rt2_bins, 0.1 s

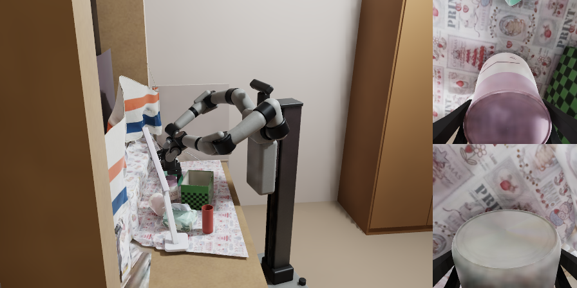R 433 -417 49, 11 -19 -98, 52 -82 22, 78. L 469 -119 97, -3 -15 -99, -98 20 0, 65. Base. Camera 838 1589 930, -32 -88 -34, -94 34 0

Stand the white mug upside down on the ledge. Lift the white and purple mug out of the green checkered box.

0 125 132 137 129 129 128 151 130 133 136 128 128 128 184 128 128 128
